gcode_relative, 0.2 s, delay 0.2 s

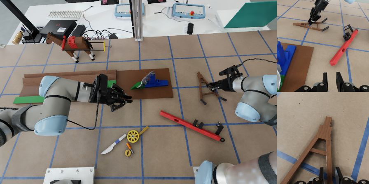R 555 -447 17, 45 21 -87, 42 -91 0, 23. L 413 50 184, 2 -83 -56, -99 -10 11, 19. Camera 219 -14 696, 41 3 -91, -2 -100 -5

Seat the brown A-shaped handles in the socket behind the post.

T1 G91 G1 X0.0 Y0.0 Z0.0 A0.0 B0.0 C0.0 S0.0
